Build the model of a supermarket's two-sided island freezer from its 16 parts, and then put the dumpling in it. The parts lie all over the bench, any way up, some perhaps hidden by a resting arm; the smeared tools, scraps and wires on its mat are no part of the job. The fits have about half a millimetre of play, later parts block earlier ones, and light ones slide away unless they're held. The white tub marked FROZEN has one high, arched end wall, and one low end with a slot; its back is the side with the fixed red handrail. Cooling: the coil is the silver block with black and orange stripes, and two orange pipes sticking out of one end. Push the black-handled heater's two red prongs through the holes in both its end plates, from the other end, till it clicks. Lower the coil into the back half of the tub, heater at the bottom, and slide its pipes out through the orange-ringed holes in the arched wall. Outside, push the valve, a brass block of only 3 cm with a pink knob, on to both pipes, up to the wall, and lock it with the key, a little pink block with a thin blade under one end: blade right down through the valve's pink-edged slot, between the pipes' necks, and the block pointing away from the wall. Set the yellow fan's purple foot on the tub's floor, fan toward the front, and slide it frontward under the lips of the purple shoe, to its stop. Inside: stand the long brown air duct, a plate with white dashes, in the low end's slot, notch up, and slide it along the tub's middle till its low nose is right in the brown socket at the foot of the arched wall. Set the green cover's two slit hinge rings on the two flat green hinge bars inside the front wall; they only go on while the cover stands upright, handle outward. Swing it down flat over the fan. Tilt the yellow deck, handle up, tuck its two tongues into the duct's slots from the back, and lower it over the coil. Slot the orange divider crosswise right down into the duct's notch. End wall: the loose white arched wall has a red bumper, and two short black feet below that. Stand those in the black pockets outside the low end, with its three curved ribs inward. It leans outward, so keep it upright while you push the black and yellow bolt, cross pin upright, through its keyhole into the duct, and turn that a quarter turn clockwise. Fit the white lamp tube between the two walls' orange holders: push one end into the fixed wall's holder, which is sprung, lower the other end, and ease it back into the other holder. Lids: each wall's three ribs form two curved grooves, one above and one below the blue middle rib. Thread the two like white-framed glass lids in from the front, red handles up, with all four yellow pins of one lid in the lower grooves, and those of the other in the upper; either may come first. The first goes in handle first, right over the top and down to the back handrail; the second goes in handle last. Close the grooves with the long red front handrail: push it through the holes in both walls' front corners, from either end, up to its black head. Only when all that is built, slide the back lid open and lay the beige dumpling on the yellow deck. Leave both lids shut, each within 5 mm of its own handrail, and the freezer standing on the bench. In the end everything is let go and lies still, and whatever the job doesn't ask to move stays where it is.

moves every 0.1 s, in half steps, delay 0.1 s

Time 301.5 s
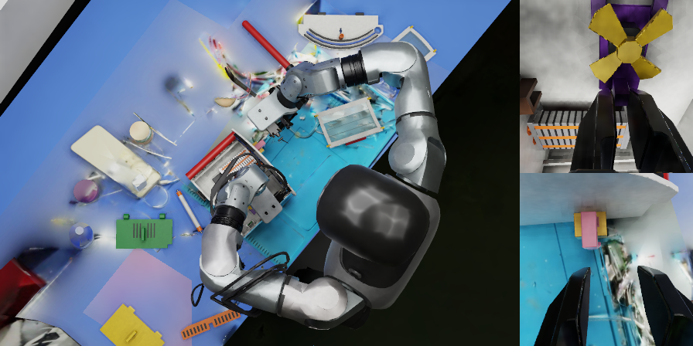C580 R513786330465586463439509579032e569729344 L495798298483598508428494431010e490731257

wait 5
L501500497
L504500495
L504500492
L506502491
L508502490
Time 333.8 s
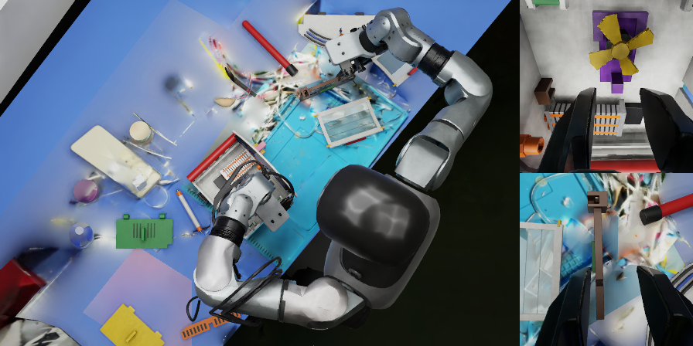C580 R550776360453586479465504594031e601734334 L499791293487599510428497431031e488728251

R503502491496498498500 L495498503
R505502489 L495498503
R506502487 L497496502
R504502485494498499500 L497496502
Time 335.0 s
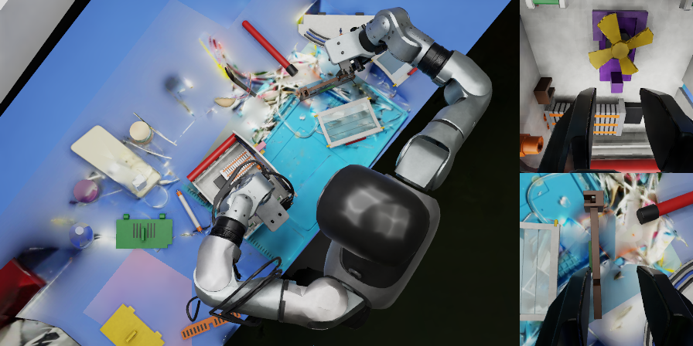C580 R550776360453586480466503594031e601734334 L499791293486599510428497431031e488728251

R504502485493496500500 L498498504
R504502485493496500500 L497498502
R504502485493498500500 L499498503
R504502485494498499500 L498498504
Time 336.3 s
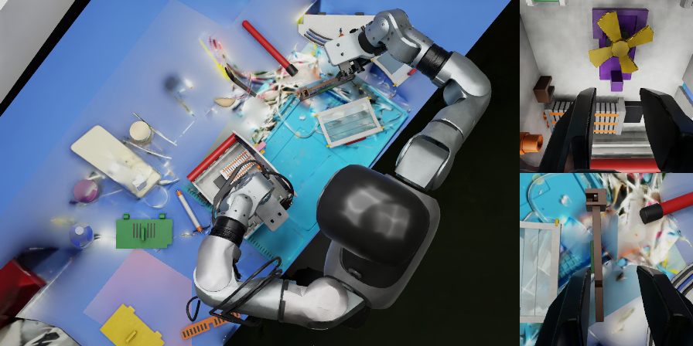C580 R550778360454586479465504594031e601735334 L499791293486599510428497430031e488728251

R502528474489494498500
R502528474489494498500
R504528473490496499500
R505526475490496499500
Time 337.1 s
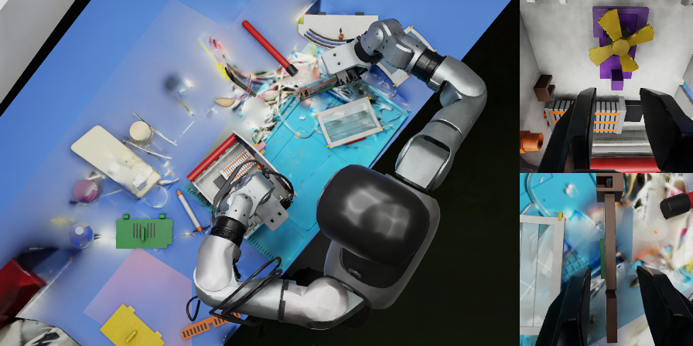C580 R550786358456586476464507593031e600737333 L499791293486599510428497430031e488728251

R496514476491496501500
R497514478491498501500
R498512479491498501500
R498512479491496501500
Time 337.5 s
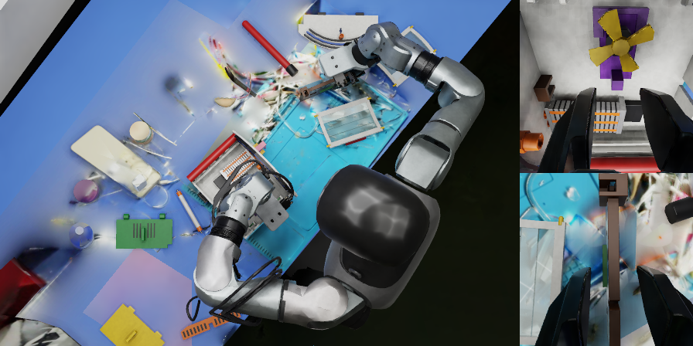C580 R549788357455586475464508593031e599738334 L499791293486599510428497430031e488728251

R499510481492496498500
R499510481492496498500
R501512480493498500500
R501512480493498500500
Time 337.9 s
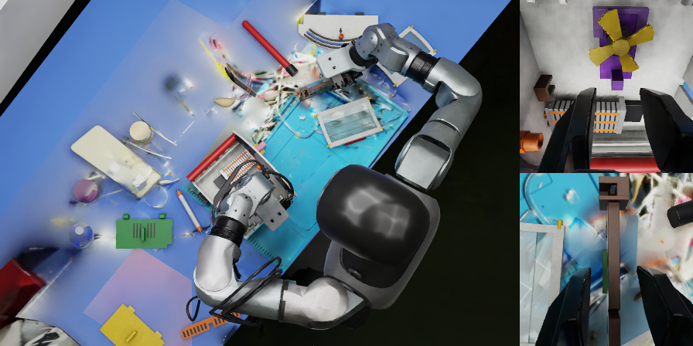C580 R548789356455586475463508593031e599739334 L499791293486599510428497430031e488728251

R501512480493498500500
R500512478492496498500
R499512481493498500500
R499512481493498500500
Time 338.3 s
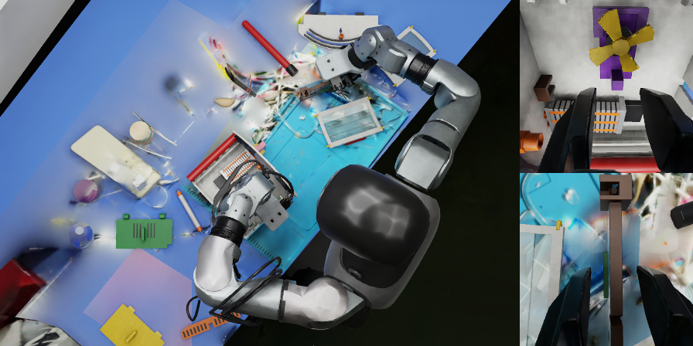C580 R547791356455586475463508593031e598740334 L499791293486599510428497430031e488728251

R499512481491498501500
R499510481490496499500
R501508480493496500500
R503506479493496500500
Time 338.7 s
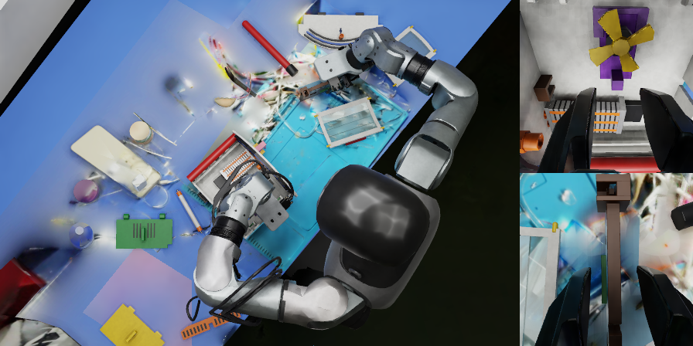C580 R546792356455586475464508593031e597741334 L499791293486599510428497430031e488728251

R503504479493496500500
R504504481491498501500
R504502481493498500500
R502502482493496500500
R502502482493496500500
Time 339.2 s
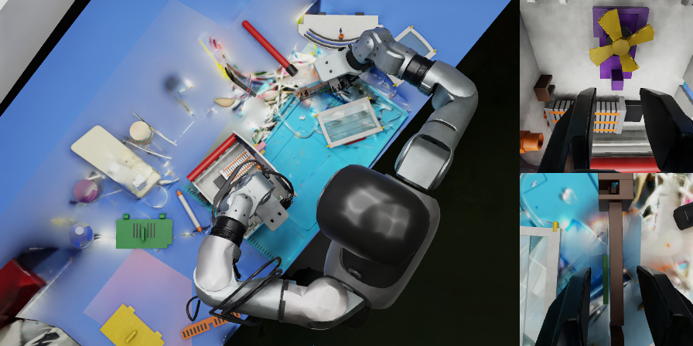C580 R546793356455586475464508593031e598741333 L499791293486599510428497430031e488728251

R503502483493496500500
R504502481490496499500
R504502481490498499500
R504502481493498500500
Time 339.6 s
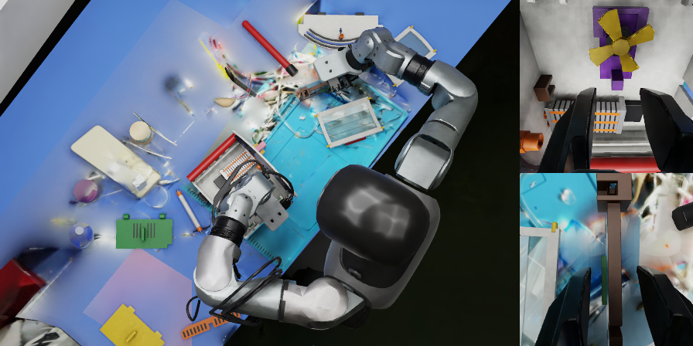C580 R546792356455586475464508593031e597741334 L499791293486598510428497430031e488728251

R504502481493496500500
R504502481493496500500
R502502482491496501500
R502502482491498501500
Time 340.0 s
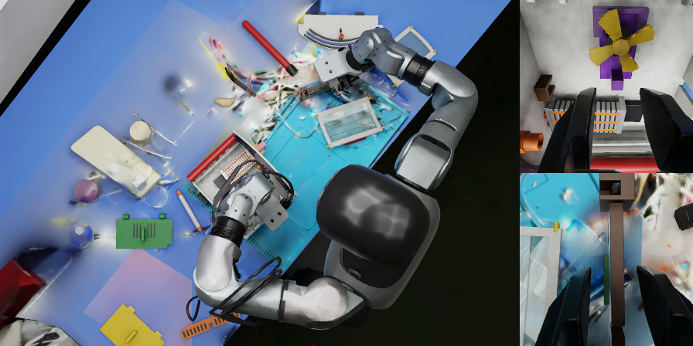C580 R546793356455586475463508593031e598741333 L499791293486598510428497430031e488728251

R502502482493498500469
R502502482493496500469
R502502482491496501484
R504502481491496501493
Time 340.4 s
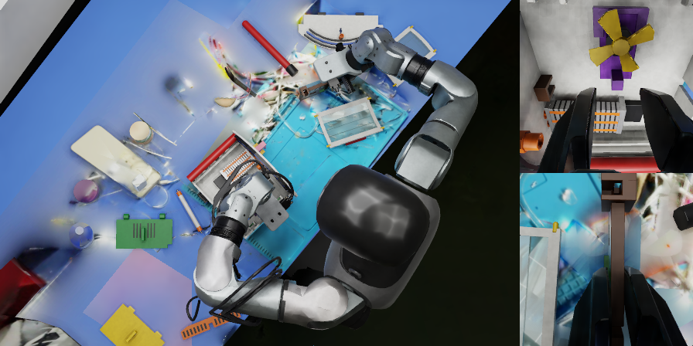C580 R546793356455586475464508593008e597741333 L499791293486598510428497430031e488728251

R504502481493496500493
R502502482493498500493
R505492482492498498493
R511482483492496498493
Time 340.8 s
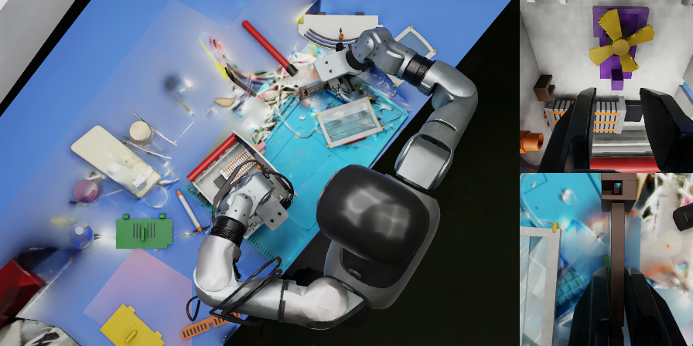C580 R546792356455586475464508593008e598741334 L499791293486598510428497430031e488728251

R511470483492496498493
R508466483491496501493
R505476482491498501493
R502488482491498501493
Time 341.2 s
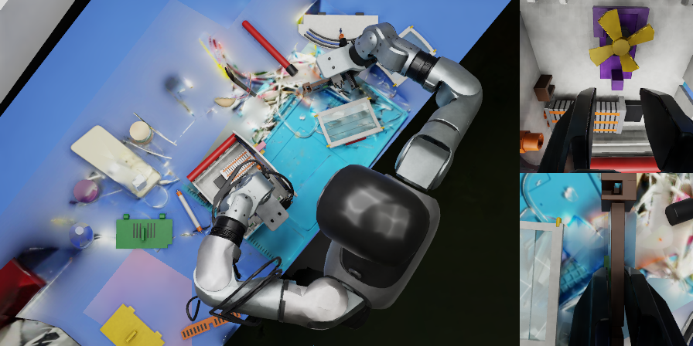C580 R548788357457587476464507593008e599738334 L499791293486598510428497430031e488728251

R501496480491496501493
R501498480491496501493
R502498482491496501493
R502498482491496501493
R502498482491496501493
R502498482491496501493
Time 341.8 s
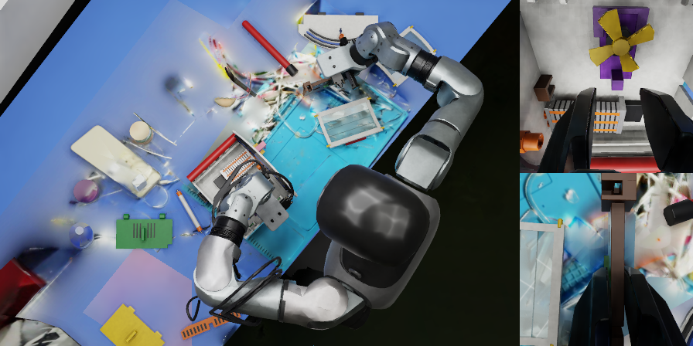C580 R548788357456587476464508593008e599738334 L499791293486598510428497430031e488728251

R502498482491496501493
R500498486494498502493
R501498487
R501498487
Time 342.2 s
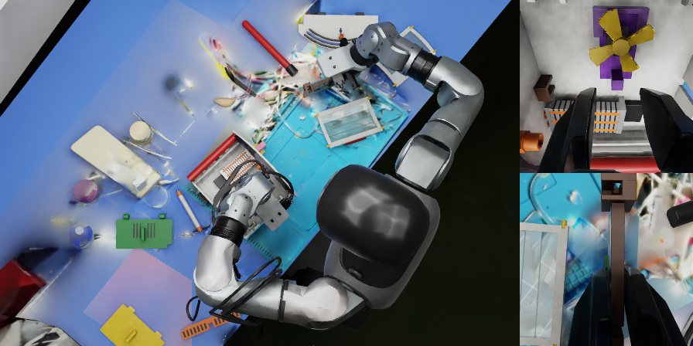C580 R548787356456586474463509593008e599738334 L499791293486598510428497430031e488728251

R501500487
R502500489
R501500487
R501500487
R502500489
R502500489
R502500489
R502500489
R501500487 L494492492502502499500
R501500490 L491486482503504501500
R501500490 L489480476504506502500
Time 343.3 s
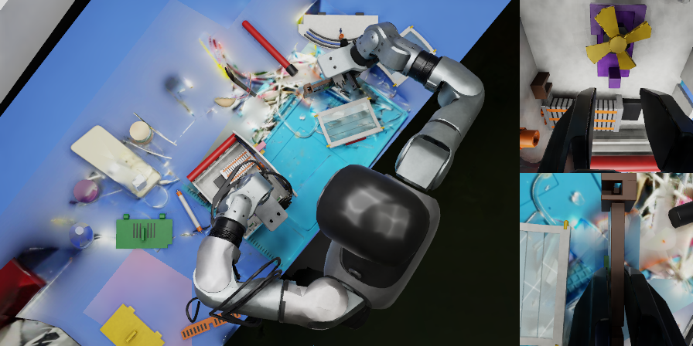C580 R548787356456586474463509593008e599738334 L498791293486598510429497430031e487727251

R502500492 L493480476504510502500
R502500492 L492480477505510504500
R499500491 L492482477505510504500
R499500491 L492482477504510502500
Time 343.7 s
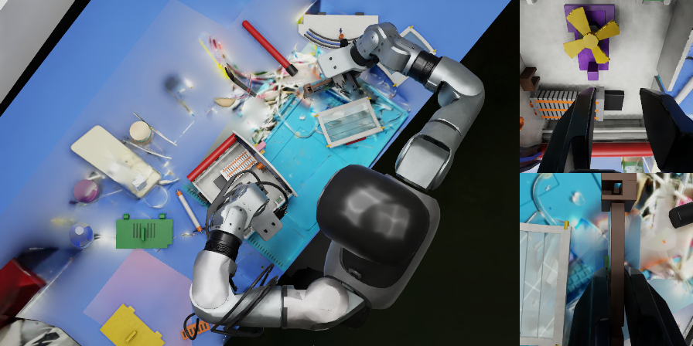C580 R548787355456586474463509593008e599738334 L495787289484598514427498431031e486725245

R501500490 L496488483503508501500
R502500492 L493494483500506500500
R500500493 L490498478
R500500493 L483498471500504500500
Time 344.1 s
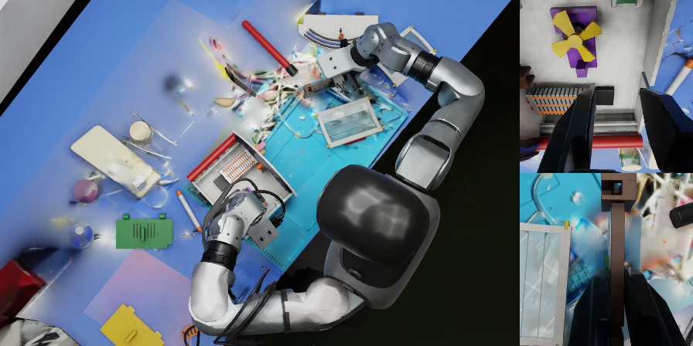C580 R548787355456586474463509592008e599738334 L493785286483597516425498434031e486722240

R500500493 L484500469500506500500
R499500491 L484500469497506499500
R499500491 L484502469497506499500
R499498491 L483502468497506499500
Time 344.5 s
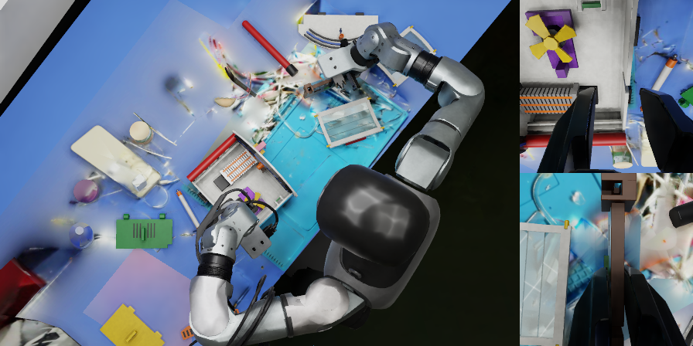C580 R548787355456586474463509593008e599738334 L490784282483597518424499435031e487721235

R499498491 L484502472
R499500491 L487504473494504499500
R500500493 L484504469
R500500493 L481506467
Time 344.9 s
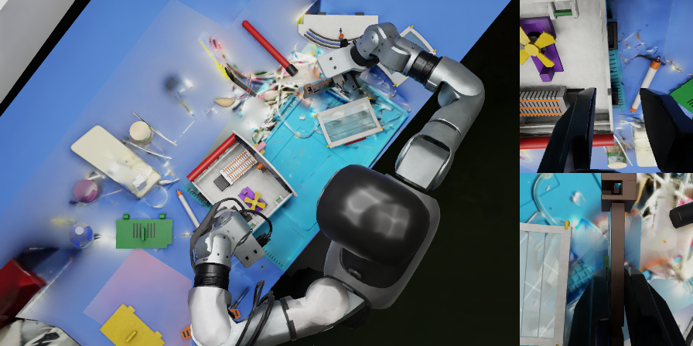C580 R548787355456586474463509592008e599738334 L486784278483597518423498437031e488720231

R500500493 L479506466494502499500
R500500493 L482506466493502497500
R500500493 L482506466493502497500
R500500493 L482504466494502499500
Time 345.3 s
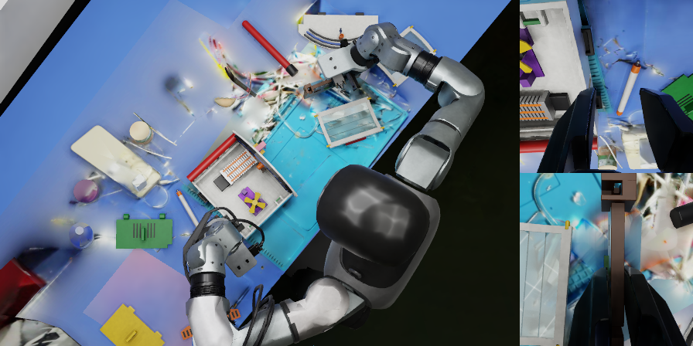C580 R548787355456586474463510592008e599738334 L483784273484597516422497437031e488719228

R500500493 L484504469
R500500493 L484504469493500497500
R500500493 L483504468492500496500
R501500494 L483502463492500496500
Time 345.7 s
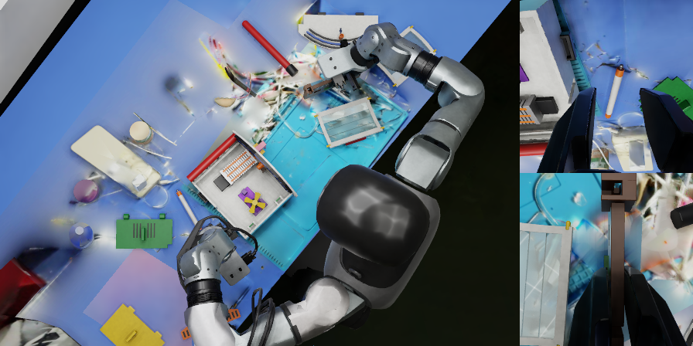C580 R548787355456586473463510592008e599738334 L479784269484598515422497438031e489718225

R501500494 L482502462492498496500
R501500494 L483504463492498496500
R501500494 L483504463492498496500
R501500494 L482502462492500496500
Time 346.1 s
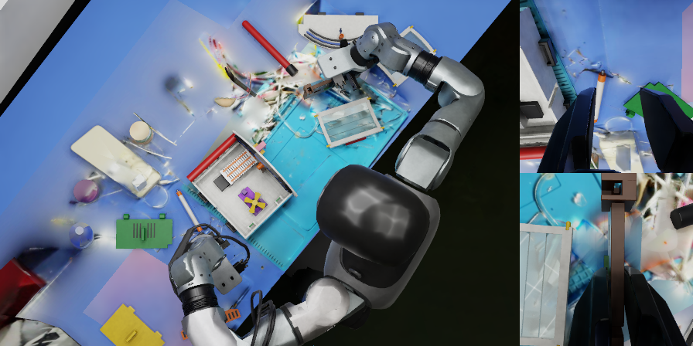C580 R548787355456586473463510592008e599738334 L476783264486598512422496437031e490718224

R501500494 L485502467493500497500
R501488494 L492502477
R501476494 L498504487
R501468494499498498493 L502504492
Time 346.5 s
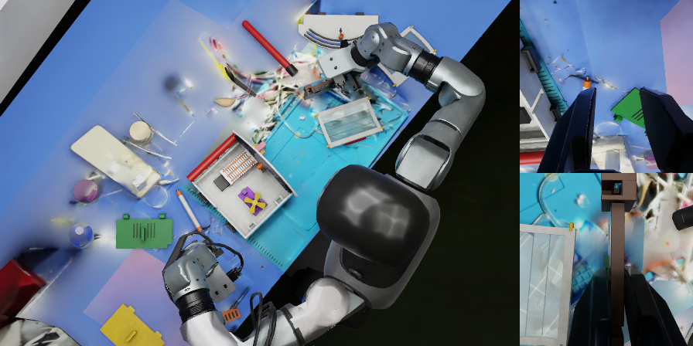C580 R548786354456585472463511592008e600737334 L473783260487599510422496437031e491717223

R499468496 L500502493
R501468497 L502502492
R502466499 L502502492
R500464500 L503502493
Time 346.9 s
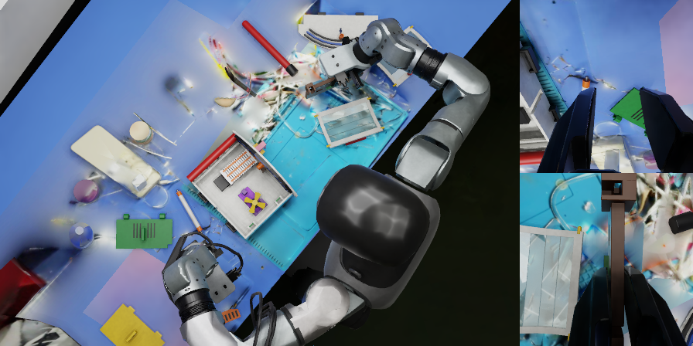C580 R549781354457586472462511592008e601734334 L473783260486599510422495437031e491717223

R498466501 L503502493
R498476501 L502502492
R501478502 L502504492
R501476502e501474504 L502504492
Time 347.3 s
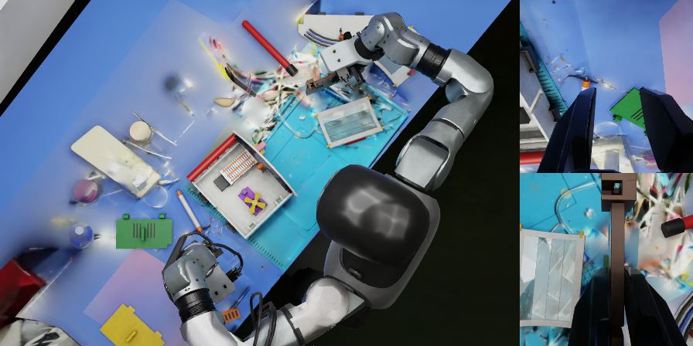C580 R548776354457586472462511592008e601732334 L473783260486599510422495437031e491717223

R501474502e501470504 L503504493
R498476501 L503502493
R496478501 L503502493
R497480502 L503504493
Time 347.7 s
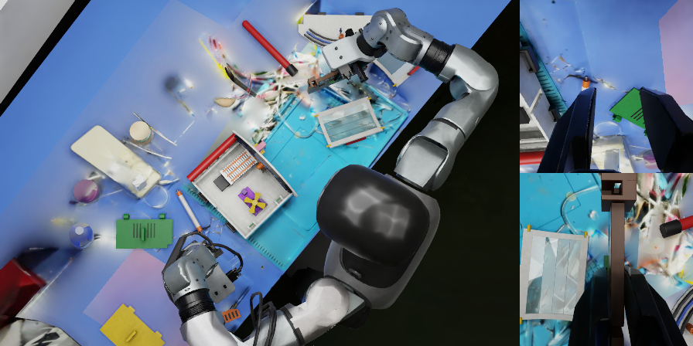C580 R549771354457586471462512592008e602728335 L473783260486599510422495437031e491717223

R501484502 L503504493
R501486502 L503502493
R501486502 L503504493
R501486502e498480504 L503504493
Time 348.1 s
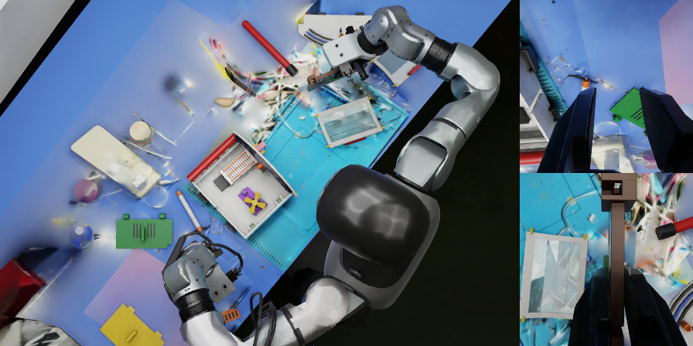C580 R549769354457585471462511592008e602726335 L473783260486599510422495437031e491717223

R501488502e498478501 L503504493
R498488504 L503504493
R496488505 L503504493
R499490506 L503502493
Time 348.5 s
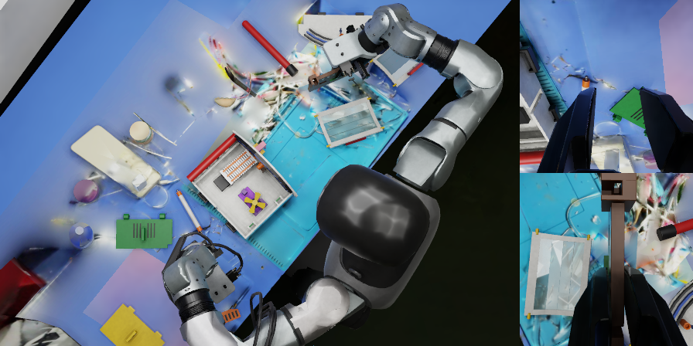C580 R549767353457586471461512591008e602723335 L473783260486599510422495437031e491717223

R501490504501502497493 L503502493
R501490504 L503504493
R502490503 L501504494
R501488504 L503502493
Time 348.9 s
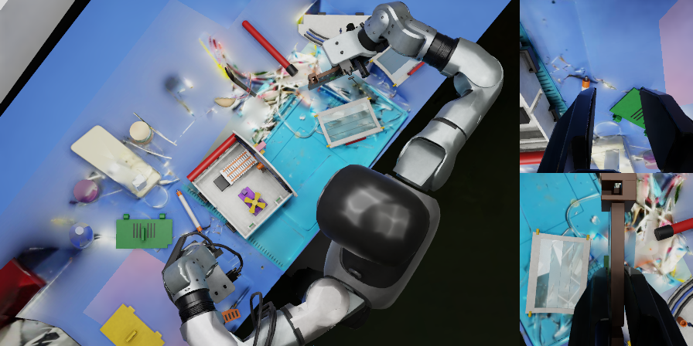C580 R549765353458586471461512591008e601722335 L473783260486599510422495437031e491717223

R501488504 L503502493
R501490504 L503504493
R502490503 L501504494
R502492503e502482499 L501502494
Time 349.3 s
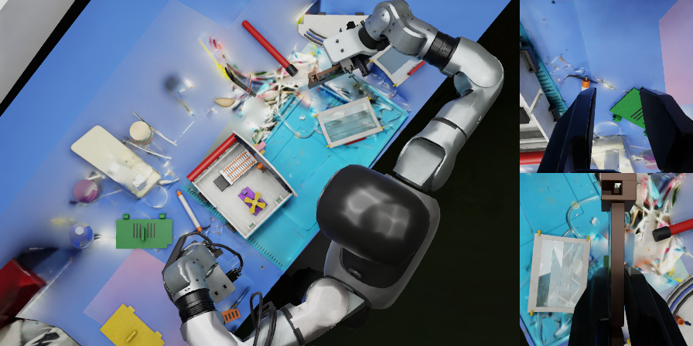C580 R548764354458586471461512591008e601722335 L473783260486599510422495437031e491717223

R501496504e502484499 L503502493
R496496505 L503504493
R496496505 L501502494
R501498504 L501502494
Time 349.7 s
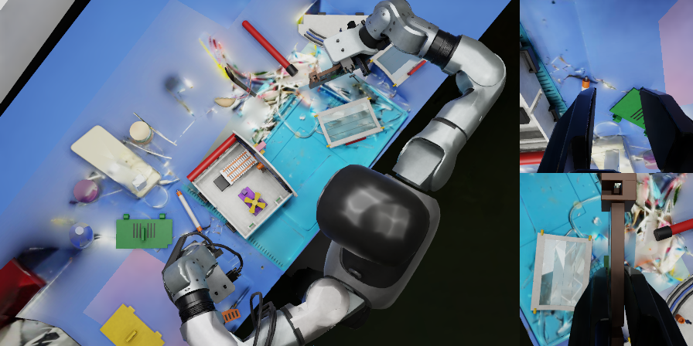C580 R549763353458586470461513591008e601720335 L473783260486599510422495437031e491717223

R501498504 L501504494
R501500504 L501504494
R501500504 L501502494
R502500506 L503502493
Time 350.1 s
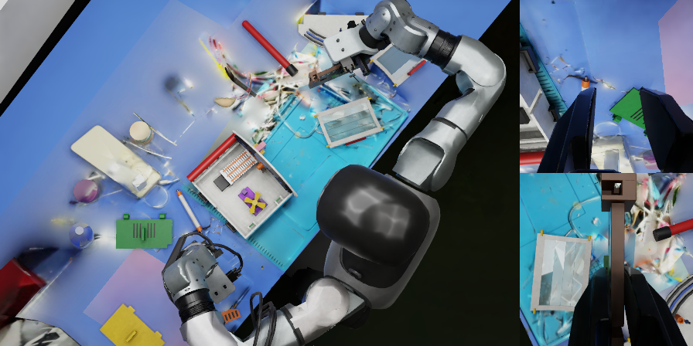C580 R549762353458586471461512591008e601720335 L473783260486599510422495437031e491717223

R502500506 L503504493
R501500504 L501502494
R501500504 L501502494
R501500504 L503502493
R501500504 L503504493
R498500504501502502493e500504500 L501502494
R493500504499506506493e500506500 L501502494
R486502507497510509493e498512501 L503502493
R477504506493514514493e497518502 L501502494
R467504505489516517493e493526504 L501502494
R462504504486518519493e490530507 L501504494
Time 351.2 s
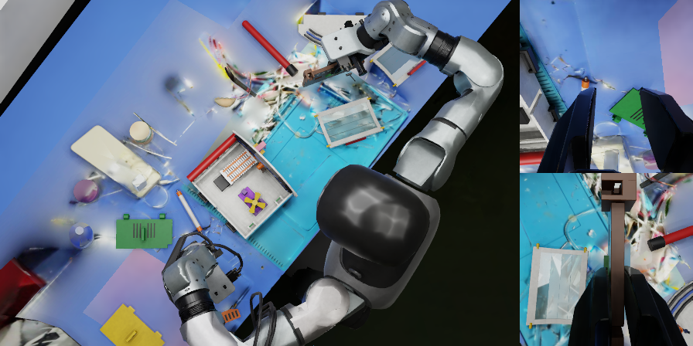C580 R545762353451582471464512593008e601722336 L473783260486599510422495437031e491717223

R452506501484520520493e484534508 L502502496
R446508495480520521493e479536509 L502502496
R437508489477518520493e472540512 L501502494
R427508481473516518493e463540513 L501502494
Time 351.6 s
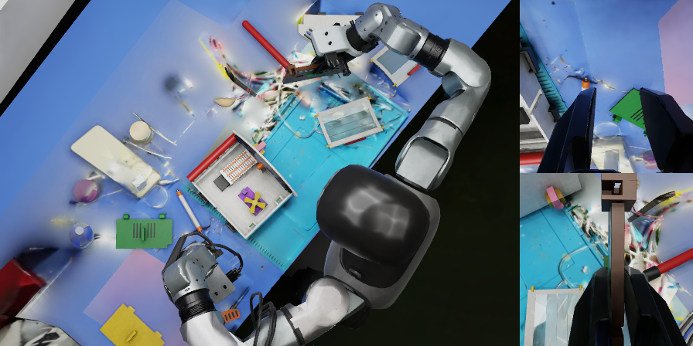C580 R535762353437571469472516595008e597728337 L473783260486599510422495437031e491717223

R420508469472512516493e452538515 L501502494
R415506458470506513493e445534515 L501502494
R410504444471500510493e435530514 L501502494
R409498431473494506493e427524513 L501502494
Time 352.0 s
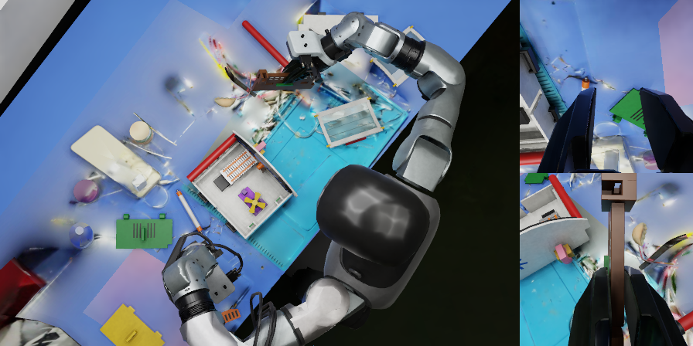C580 R519762347427557462474528592008e588735340 L473783260487599510422495437031e491717223

R410496418476488499493e418516511 L502502496
R414492406482482495493e412506508 L502502496
R422490398489478491493e408498503 L501502497
R433490388497474488493e410488498
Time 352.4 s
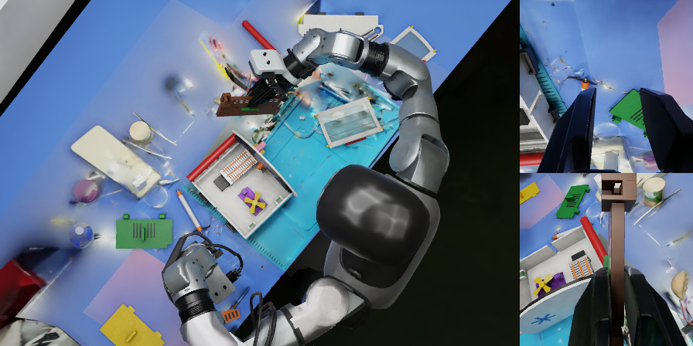C580 R502758333429549450465538586008e573737342 L473783260487599509422495437031e491717223

R446488387503472486493e409478493
R459490388512470485493e413468488
R471492395518468483493e416460482
R481494402525470483493e420454477
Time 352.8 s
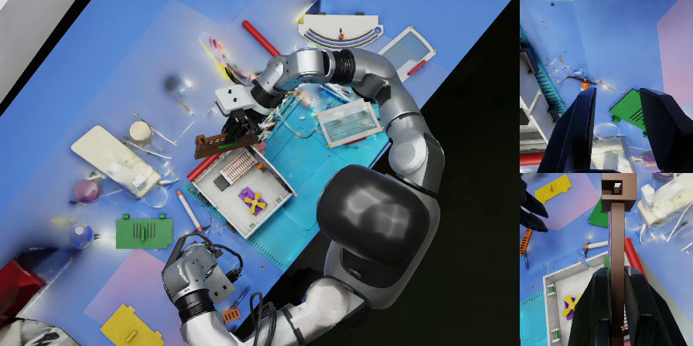C580 R492754313442555440453538580008e557733341 L473783260487599509422495437031e491717223

R491498415531472484493e428452471
R499502426534474487493e437450470
R504502442538476489493e445450467
R506502455538480492493e453452466
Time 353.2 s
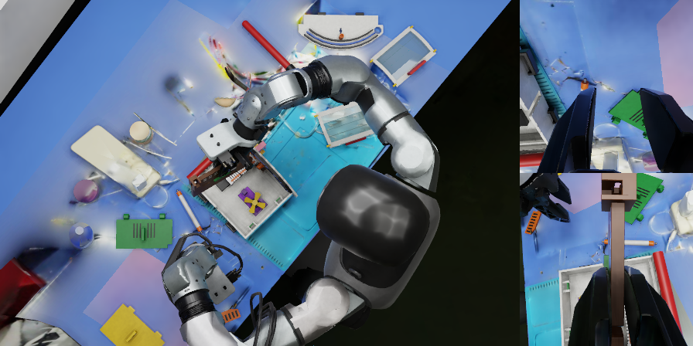C580 R490753300456568441442529576008e546726337 L473783259487599509422495437031e491717223

R507502467536484493493e462456468
R506502477533488495493e470460469
R504500485528490496493e475466473
R503500491522492497493e484474479
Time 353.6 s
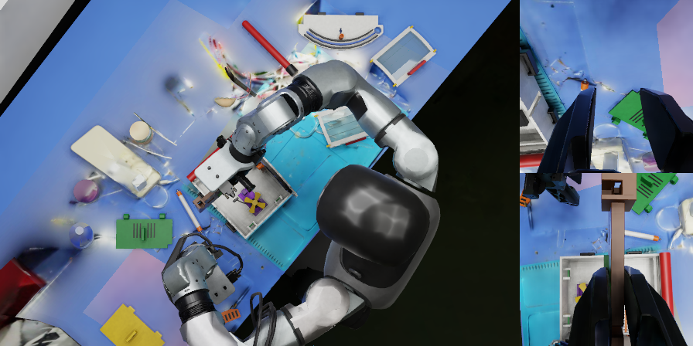C580 R491752292466582454434514573008e538718331 L473784259487599509422495437031e491717223

R499498496516496499493e488482486
R497498499508498502493e494490492
R496496498
R494494499
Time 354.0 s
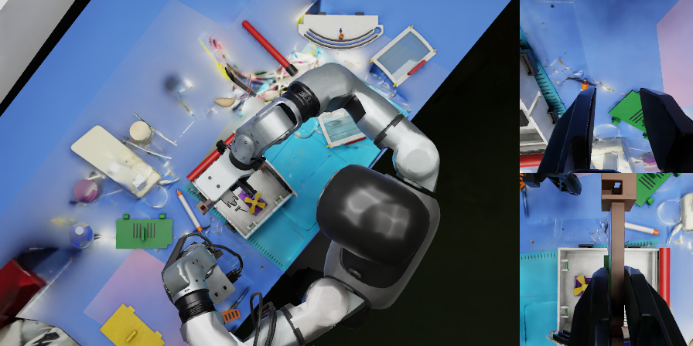C580 R492753291469586459432510572008e537715329 L473784259487599509422495437031e491717223

R494494499
R494494499
R494494499
R494494499
R494494499
R494494499
R494496499
R496496501
R497496499
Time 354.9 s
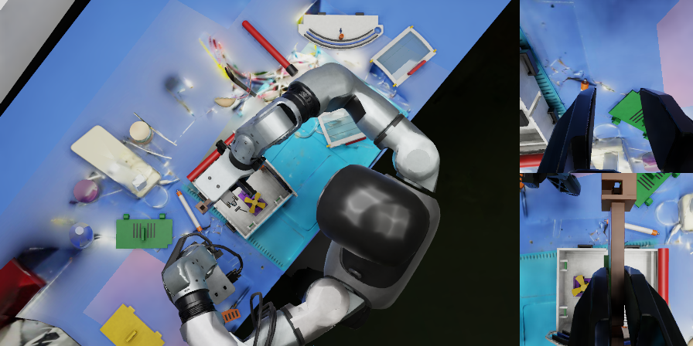C580 R492753291469586459432510572008e537715329 L473784259487599509422495437031e491717223

R497496499
R497496499
R497496499
R497496499
R497496499
R497496499
R497496499
R497496499
R497508499
R497520499
R499530498
R500534500
R498534501e503506505
R497530499e505502504
